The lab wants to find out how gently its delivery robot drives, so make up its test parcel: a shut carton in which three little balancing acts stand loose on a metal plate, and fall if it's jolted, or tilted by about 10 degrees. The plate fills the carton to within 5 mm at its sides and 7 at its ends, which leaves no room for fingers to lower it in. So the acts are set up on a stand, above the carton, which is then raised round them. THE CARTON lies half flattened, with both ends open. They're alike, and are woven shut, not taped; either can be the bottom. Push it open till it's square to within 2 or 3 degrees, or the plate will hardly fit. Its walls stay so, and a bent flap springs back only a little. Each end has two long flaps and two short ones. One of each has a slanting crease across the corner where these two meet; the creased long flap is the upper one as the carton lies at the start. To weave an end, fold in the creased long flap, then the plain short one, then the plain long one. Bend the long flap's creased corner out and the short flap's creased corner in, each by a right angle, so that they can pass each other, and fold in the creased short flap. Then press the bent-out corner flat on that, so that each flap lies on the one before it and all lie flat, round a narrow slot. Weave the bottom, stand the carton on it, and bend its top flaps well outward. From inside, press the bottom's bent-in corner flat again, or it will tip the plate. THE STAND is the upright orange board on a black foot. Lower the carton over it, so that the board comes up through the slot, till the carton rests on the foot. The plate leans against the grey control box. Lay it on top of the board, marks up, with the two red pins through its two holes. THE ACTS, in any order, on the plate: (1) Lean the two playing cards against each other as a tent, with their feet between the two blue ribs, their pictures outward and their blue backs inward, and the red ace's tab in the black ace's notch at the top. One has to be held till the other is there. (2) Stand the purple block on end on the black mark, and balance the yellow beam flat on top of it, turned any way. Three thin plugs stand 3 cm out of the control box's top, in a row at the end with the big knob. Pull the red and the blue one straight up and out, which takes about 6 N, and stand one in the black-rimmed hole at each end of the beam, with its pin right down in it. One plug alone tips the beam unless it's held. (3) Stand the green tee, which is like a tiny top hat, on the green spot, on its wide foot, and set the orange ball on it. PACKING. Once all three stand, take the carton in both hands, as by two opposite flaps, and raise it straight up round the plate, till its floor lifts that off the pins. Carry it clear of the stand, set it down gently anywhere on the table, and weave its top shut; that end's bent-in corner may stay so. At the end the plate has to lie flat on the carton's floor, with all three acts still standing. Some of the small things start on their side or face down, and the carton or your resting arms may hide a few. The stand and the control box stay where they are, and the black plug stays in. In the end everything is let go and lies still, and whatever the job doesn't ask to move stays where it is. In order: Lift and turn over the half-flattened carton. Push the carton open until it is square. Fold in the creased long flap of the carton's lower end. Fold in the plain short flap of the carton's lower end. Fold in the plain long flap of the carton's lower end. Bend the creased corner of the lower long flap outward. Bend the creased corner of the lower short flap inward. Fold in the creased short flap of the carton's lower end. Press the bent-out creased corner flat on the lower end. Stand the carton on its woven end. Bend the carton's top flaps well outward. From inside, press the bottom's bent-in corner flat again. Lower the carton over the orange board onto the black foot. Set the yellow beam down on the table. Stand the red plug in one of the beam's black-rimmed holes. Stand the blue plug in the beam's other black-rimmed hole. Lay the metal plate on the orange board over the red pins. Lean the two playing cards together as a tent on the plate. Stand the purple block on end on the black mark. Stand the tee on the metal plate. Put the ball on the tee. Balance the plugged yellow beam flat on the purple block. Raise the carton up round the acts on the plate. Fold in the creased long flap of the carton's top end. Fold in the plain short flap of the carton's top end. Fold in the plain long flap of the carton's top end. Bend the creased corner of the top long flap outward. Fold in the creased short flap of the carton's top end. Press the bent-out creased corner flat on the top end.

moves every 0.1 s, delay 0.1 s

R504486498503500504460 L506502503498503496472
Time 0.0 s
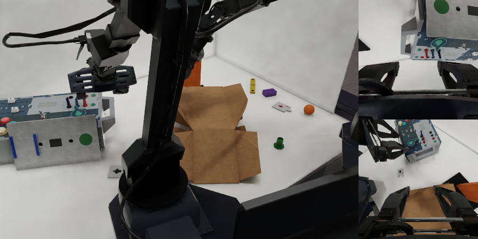C534 R496599443443582494514516598067 L450601428469572562407492463068

R509471497507500508460 L512505506496505491472
R511456495510500511460 L515504509496505488484
R511450493511500513464 L514500512496505487500
R511451491511500513477 L514500513496506487500
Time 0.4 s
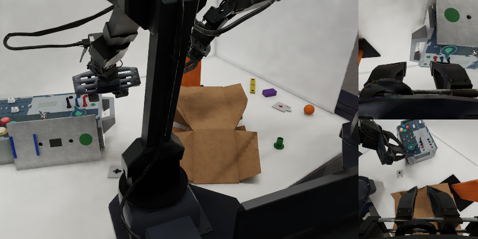C534 R500590443436577502513508599006 L455604429483579559404501470041

R511454493510500513494 L513500513496506488500
R514456493510500514500 L513500513496506488500
R516457492510499514500 L515500513495507487500
R514464493509499512500 L513499512496506489500
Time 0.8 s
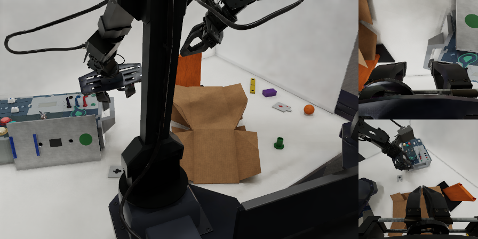C534 R504577441427567510512498599000 L461606432499584554404513477041

R516467492510499513500 L515500513496507488500
R519466491511499515500 L518500515495509486500
R514473491508499512500 L513499512497507489500
R518476491508498512500 L515498513497507489500
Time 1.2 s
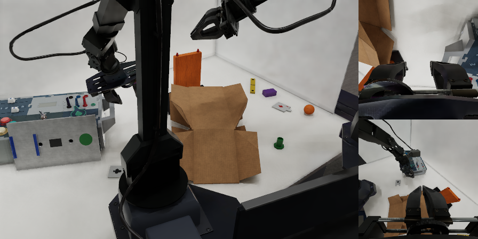C534 R511566439417554517512487598000 L467608435518587546405528484041

R523478490510497514500 L518500515495509486500
R530480487513496517500 L522501516494511483500
R533487486513495517500 L523501517494511483500
R533501485511493513500 L522500516495510485500
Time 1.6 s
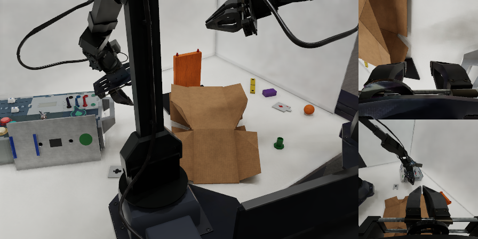C534 R520559436409536520512476596000 L473610438538585536411544489041

R532514486510492510500 L520500515496510486500
R529519487509491507500 L517499514497509488500
R526526491507493503500 L516498514497508489500
R524532492504494500500 L516497513497508489500
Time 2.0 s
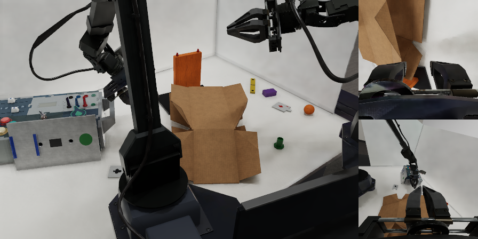C534 R532563431404522516507465594000 L479613442556579525419559493041

R523536491501494499500 L517497513497508488500
R515524495500497500500 L511495510499505492500
R513526496498497498500 L511496510499505492500
R514533495496497495500 L513496512499506491500
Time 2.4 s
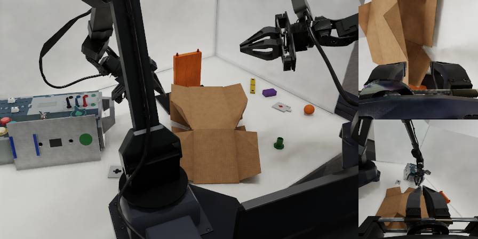C534 R539573428403522510501462592000 L484615445568572515428569495041

R517539496496497494500 L517497513497508489500
R512528497497498496500 L512495511499506492500
R511530497495499495500 L511495510499505492500
R512536495493498493500 L513496512499506491500
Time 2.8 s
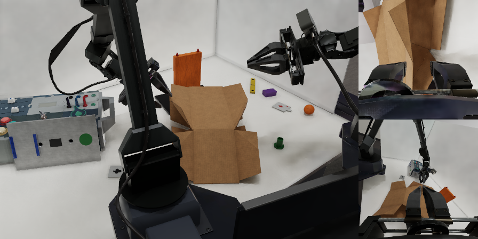C534 R544581427403525506496463593000 L488616447575565507435576496041

R515544495491498491500 L516496513498507489500
R510532498493499493500 L512494510499505492500
R510532497492499492500 L506492507501503496500
R511537496489499490500 L501491506503501499500
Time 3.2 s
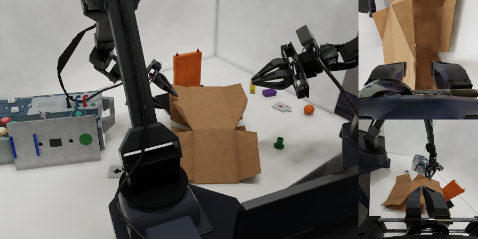C534 R548592426406533502491469595000 L492618449582557499443582495041

R513542496488500488500 L501491505503501500500
R513544496487500488500 L500491505503501500500
R512542495487500488500 L500491505503500500500
R511537496487501489500 L500492504
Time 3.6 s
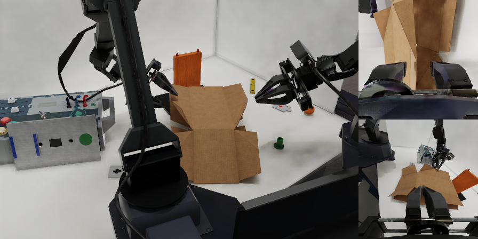C534 R551605424410544496487481597000 L492618450583556499444582496041

R508525496491501492500 L501494503
R507521496493501494500 L500494503
R507521496493501494500 L500495502
R508520497493501494500 L500498501
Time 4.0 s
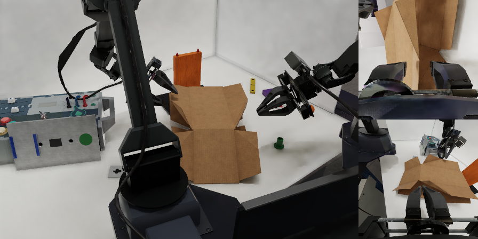C534 R553613423414551492485491598000 L492616451583557500444582497041

R507517498494501495500
R506515497494500495500
R506514497495500496500
R505512498495501496500
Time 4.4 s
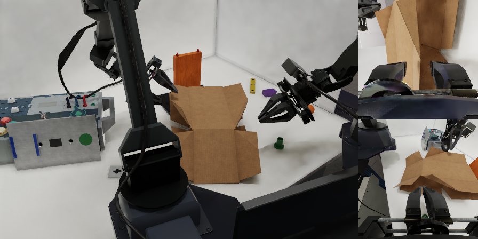C534 R555618423417555489485497599000 L492616451582557500443582497041

R504511498496501497500
R504511498496500497500
R503509499496501497500
R502505500497501498500
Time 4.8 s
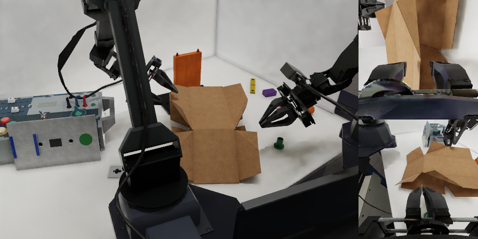C534 R556621422419557488485500599000 L492616451582557500443582497041

R501503500
R501502501
R500502501
R500502501
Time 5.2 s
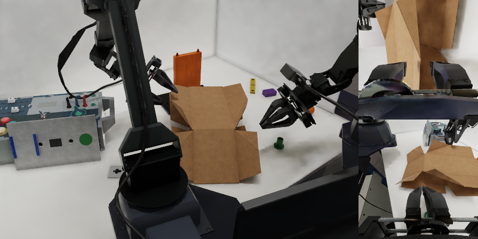C534 R556621422419558487485501599000 L492616451582557500443582497041

R500502500
hold
hold
hold
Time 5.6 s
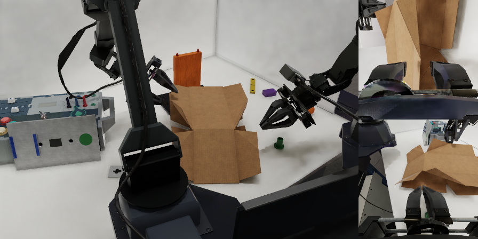C534 R556622422420558487485503599000 L492616451582557500443582497041

hold
L507505500
L513509499
L514510499
L514510497
L512511496
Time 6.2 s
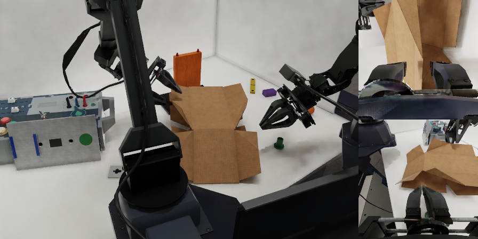C534 R556622422420558487485503599000 L495617452582557501443582499041

L510512495
L510512495
L508512495
L506511495
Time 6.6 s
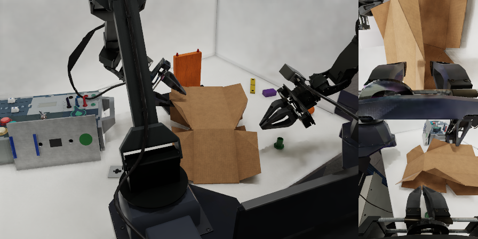C534 R556622422420558487485503599000 L498618452582557502443582500041

L504509495
L504505494497500499475
L504501494497501499475
L504501494497501499485
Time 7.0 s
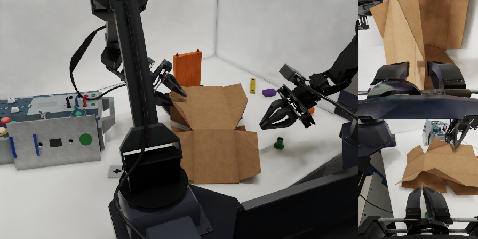C534 R556622422420558487485503599000 L499619452582557502443582500024

L502502495
L502502496498500500484
L501502496498500500485
L501502496
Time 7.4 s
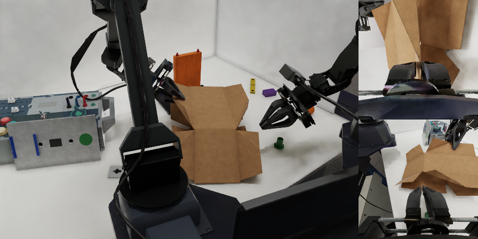C534 R556622422420558487485503599000 L500619452582557501443582500004

L501502496
L501502496
L501502497
L501501498
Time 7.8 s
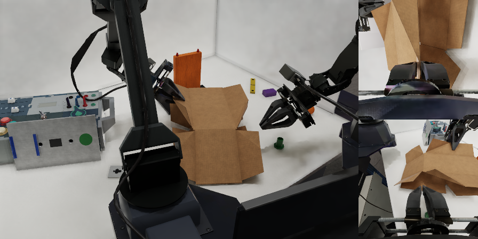C534 R556622422420558487485503599000 L500619452582557500443582499003

hold
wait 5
L486502499500497500498
L472504498500495500498
L473504499500496500498
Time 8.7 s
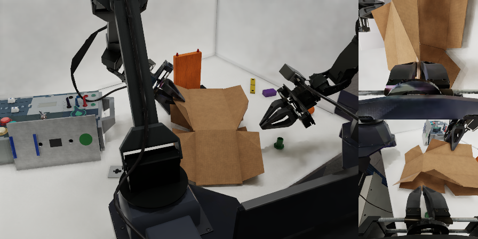C534 R556622422420558487486503599000 L499619451582557500443582498003

L469504499500495499498
L472503499501495499498
L471503500501495500498
L478503501501496500498
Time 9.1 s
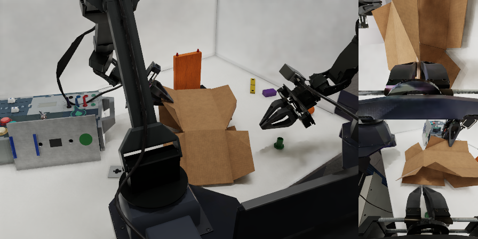C534 R556622422420558487486503599000 L490620450582557504444582495003

L482502501501497500498
L484502501
L483502502501497500498
L483503502501497500498
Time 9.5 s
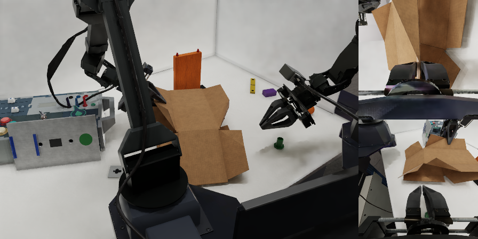C534 R556622422420558487486503599000 L485620449582556507444582493003

L484502503
L484502503501498500498
L485502503
L485502503501497500498
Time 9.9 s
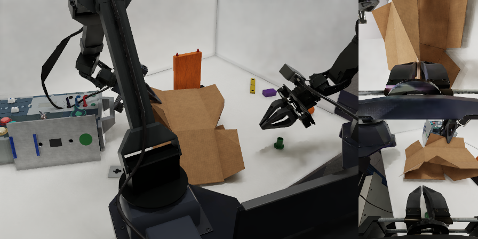C534 R556622422420558487486503599000 L482620448582556508444583492003

L488502503
L490502503
L493502503
L493502503
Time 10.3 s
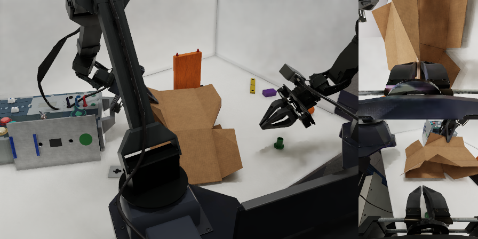C534 R556622422420558487486503599000 L480620448582556509444583491003

L493502503
L494502503
L496501502
L499501502
hold
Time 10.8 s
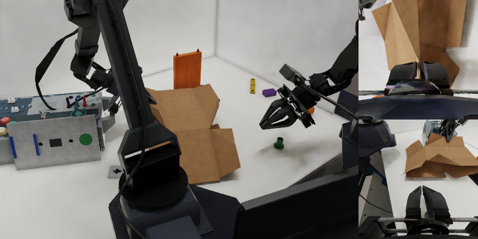C534 R556622422420558487486503599000 L479620449582556510444583491003

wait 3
R490509495 L500501500
R479518490500499500500 L499502499500499500498
R475520486 L499502499
R472521486 L499502499
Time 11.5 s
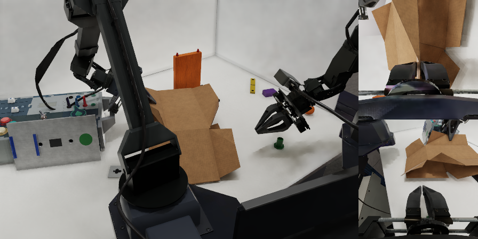C534 R551627420420558486485503599000 L479620449582556511444583491003

R470523487 L500501498
R472520488500499501500 L500501498
R471519489 L500501498
R470518491 L501501498
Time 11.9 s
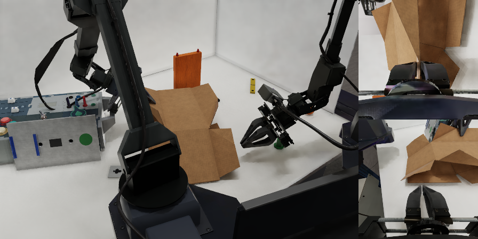C534 R543634417420558486485504599000 L478621449582556511444583491003

R478511492 L501501498
R481509493 L501501498
R480508494 L501501498
R480508494 L501501498
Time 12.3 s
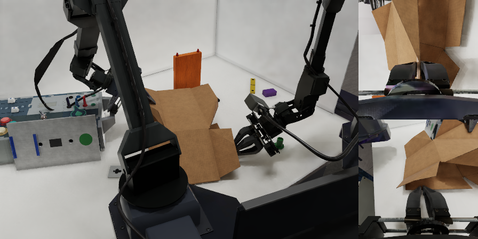C534 R535639415420558486485504599000 L478621449582556512444583491003

R485505496 L502501499
R488504499 L502501499
R493506497 L502501498
R497508495 L502501499
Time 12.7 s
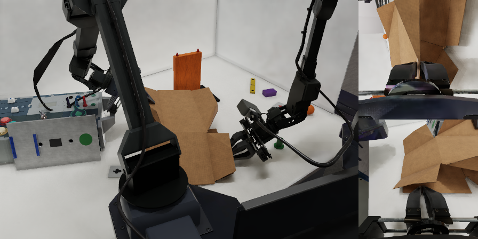C534 R531643414420558486486504599000 L478621449582556513445583491003

R497504495
R498503495
R498504496
R497505496
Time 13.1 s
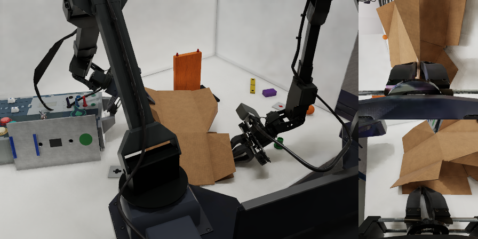C534 R531645414420558486486504599000 L478621449582556512444583491003

R499508496
R501508495
R502507495
R503507496501498498500
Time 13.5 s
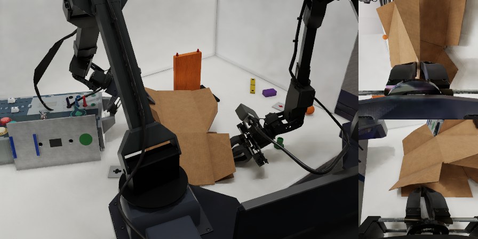C534 R529645414418555486486504599000 L478621449582556512444583491003

R504507496501498497500
R504507496500498497500
R504506496500498497500
R504506496501498497500
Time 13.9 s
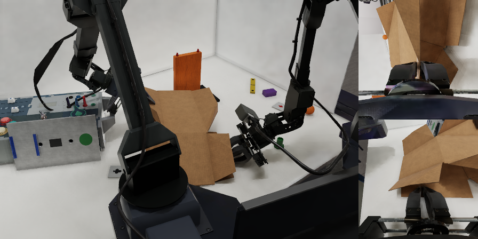C534 R529645414418555486485503599000 L478621449582556512444583491003

R504507496501498497500
R505507496500499497500
R504507496500499497500
R505507495500498497500
R504506496501498497500
R505507496501498497500
R505507496500499497500
R504506496500499497500
R505507496500498497500
R505507496501498497500 L499495491
R505507496501498497500 L496489483500502500498
R505507496500499497500 L498484477
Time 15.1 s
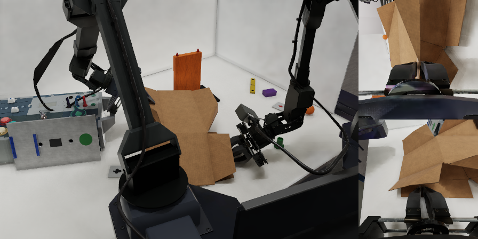C534 R529645413417555486485503599000 L478620448582556512444583491003

R505507496500499496500 L499481473
R504507497500499497500 L500482472
R504507498501499497500 L501483471
R504507497501499497500 L501486471
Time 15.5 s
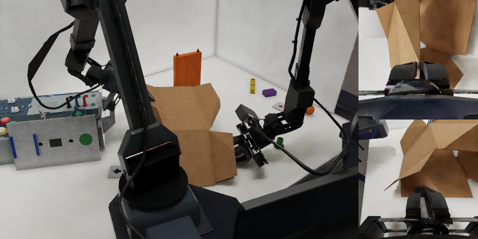C534 R529645413418555485484503599000 L479612440582556512445583491003

R504507498500499497500 L501488470
R504507497500499497500 L502491469
R504507497501499497500 L502492469
R505507498501499496500 L502495468
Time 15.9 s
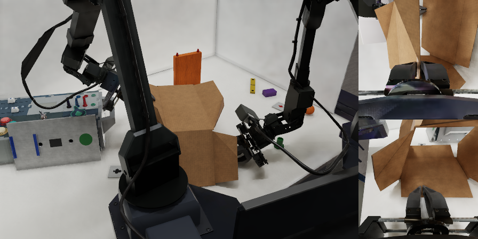C534 R529645413417555485485503599000 L480608432582556512445583491003

R504507497500499497500 L503497467
R505507498500499497500 L503499467
R505507497500499496500 L503501468
R505507497500499496500 L502503478
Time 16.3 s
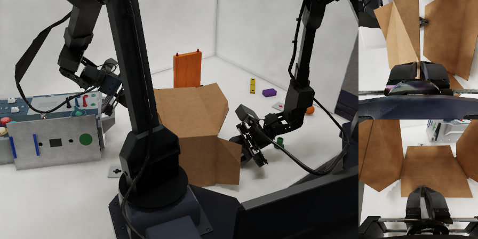C534 R529645413418555485484503599000 L481605422582556511444583491003

R505507498501499496500 L500504488
R518499500500500497500 L500502495499500505498
R531492501500501497500 L501501498498501510498
R540486503500501497500 L502499500498501513498
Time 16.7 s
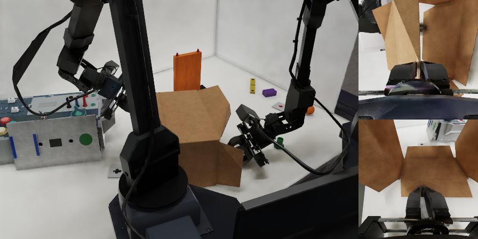C534 R531645413418556485485504599000 L482605418580559510442581491003

R529487503 L500499501500500510498
R516477509 L498499502500499510498
R510468513 L498498502499499512498
R510462520 L499498502499499514498
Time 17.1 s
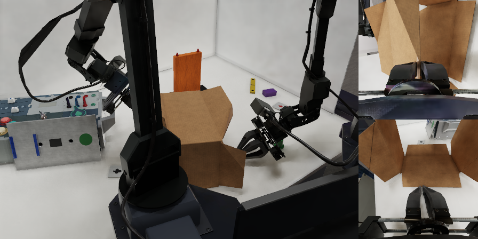C534 R540638416419557486485504599000 L484604418571570507430571490003

R508474513 L498499502500499510498
R507475513 L497499502500499509498
R506471513 L497499502499499511498
R506464520 L498499503499499514498
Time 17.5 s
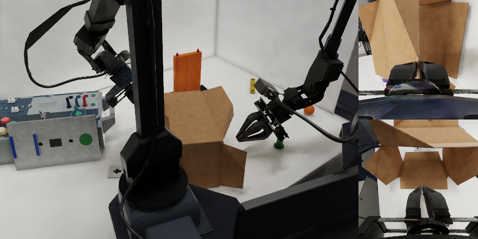C534 R542629421419557486486504599000 L485604419562578505423562489003

R505475514 L497499503500499510498
R500474513 L498499502500499510498
R495468513 L498500502499499512498
R493460519 L498499502499499514498
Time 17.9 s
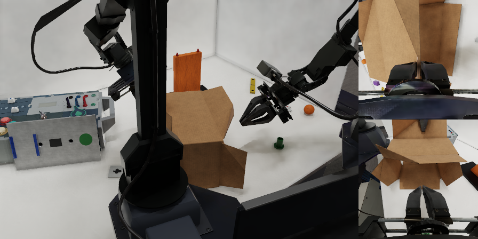C534 R543620426420558485486506599000 L487603419551586504415551488003

R495472515503499501500 L497500502499499510498
R492474512503499501500 L497500502499499509498
R490473510 L497500503499499509498
R489471511 L497500503499499510498
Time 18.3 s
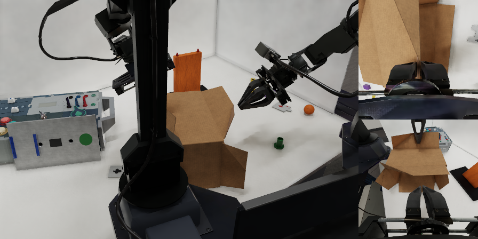C534 R541609431420558485486506599000 L488602418538592502409538487003

R490474511503499501500 L496500504500500508498
R492479510503500501500 L496501503500500507498
R493483509 L496501504500500505498
R495488506 L497501504499500511498
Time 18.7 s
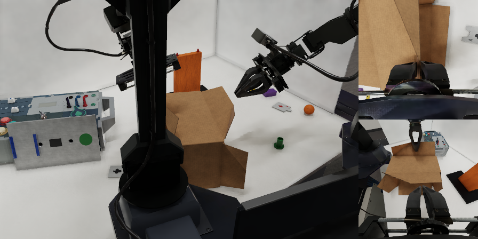C534 R539603433420559485485505599000 L489602418531595501406531487003

R496492504 L499500505498499517498
R496493504 L500500505497500522498
R497494503 L501500505497500522498
R497494504 L501501505497500522498
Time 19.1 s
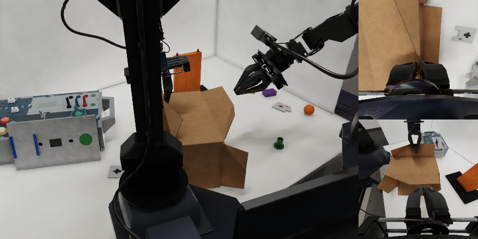C534 R539602433420559486485504599000 L491601418511599498402511486003

R497494503 L502501506497501522498
R497496503 L499501506498501514498
R498498501 L497501505499500507498
L496501505
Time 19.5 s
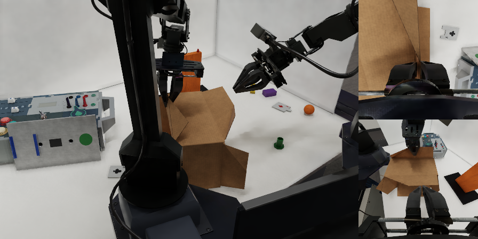C534 R538601434420558486486503599000 L493601418490599495401489488003

L495502505
L495501505
L495501505
L496501504
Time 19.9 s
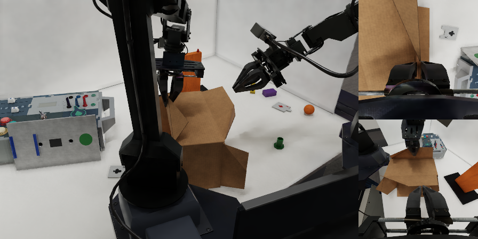C534 R538601434420558487486503599000 L493601419489599495401488488003

L496502504
L496501504
L496502503
L496502504
L496501504
L496501504
L496501504
L496502503
L496502503
L496501504
L496502503
L496502503
R499499506 L495498509
R498499511 L494496514
R499501511 L494496513
R500502512 L494497514
